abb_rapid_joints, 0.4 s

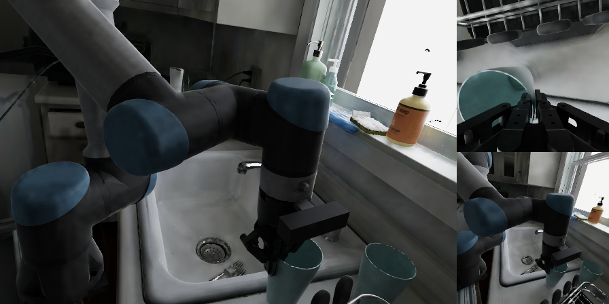R joints -249 -103 131 -121 -85 34, 278 -285 131, 11 -3 -99, -97 21 -12, 4. Camera -38 -497 490, 59 69 -42, 80 -59 14
MoveAbsJ [-249.0,-103.2,131.0,-121.3,-84.6,33.6], vmax, fine, tool0;
g_MoveTo 4.3;

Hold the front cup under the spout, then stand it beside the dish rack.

MoveAbsJ [-249.5,-101.0,133.2,-125.7,-84.5,33.3], vmax, fine, tool0;
g_MoveTo 0.3;
